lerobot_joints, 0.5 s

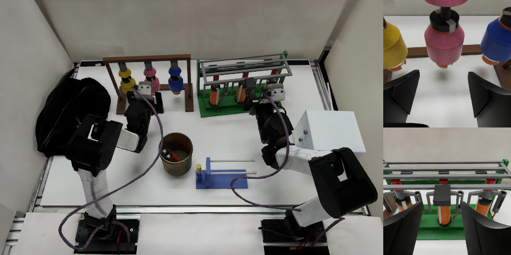R joints 21 86 30 66 14 -2, 414 -191 228, 98 11 18, 12 -99 0, 54. L joints -17 112 43 64 -13 -2, 487 193 105, 99 -7 -8, -7 -100 1, 73. Camera -178 14 954, 52 1 -85, 0 -100 -2
{"right_j1.pos": 21.4, "right_j2.pos": 85.6, "right_j3.pos": 29.9, "right_j4.pos": 66.4, "right_j5.pos": 14.2, "right_j6.pos": -2.4, "right_grip.pos": 64, "left_j1.pos": -17.5, "left_j2.pos": 112.2, "left_j3.pos": 43.1, "left_j4.pos": 63.9, "left_j5.pos": -13.3, "left_j6.pos": -2.1, "left_grip.pos": 87}

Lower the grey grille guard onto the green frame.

{"right_j1.pos": 22.2, "right_j2.pos": 83.4, "right_j3.pos": 27.5, "right_j4.pos": 64.8, "right_j5.pos": 14.8, "right_j6.pos": -3.0, "right_grip.pos": 64, "left_j1.pos": -17.5, "left_j2.pos": 112.2, "left_j3.pos": 43.1, "left_j4.pos": 63.9, "left_j5.pos": -13.3, "left_j6.pos": -2.1, "left_grip.pos": 87}
